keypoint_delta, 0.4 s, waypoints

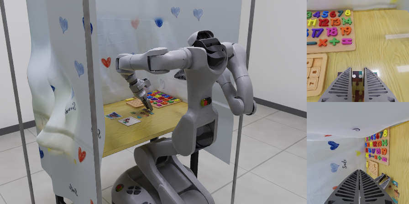R 150 553 2014, -59 37 72, 22 93 -30, 0. L -27 787 2033, 41 87 28, 56 0 -83, 34. Camera 810, 0 34 94, 100 0 0

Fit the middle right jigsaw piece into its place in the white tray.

R500500500500500500500500500 L498506498501500497497500505
